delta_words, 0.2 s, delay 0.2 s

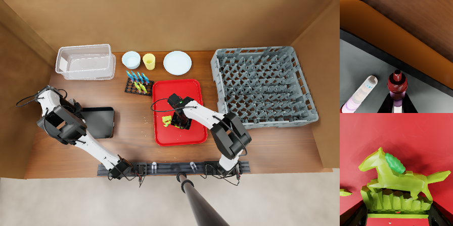R 59 868 203, -7 99 -16, 96 2 -28, 54. L -514 871 250, 13 98 -17, 80 0 60, 9. Camera 895, 0 95 31, 100 0 0

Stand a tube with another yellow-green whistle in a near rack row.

R left 4 up 40 away 8 tipaway 10 ccw 4 tipleft 8 close 14 L right 14 up 59 away 3 tipaway 12 cw 8 close 6
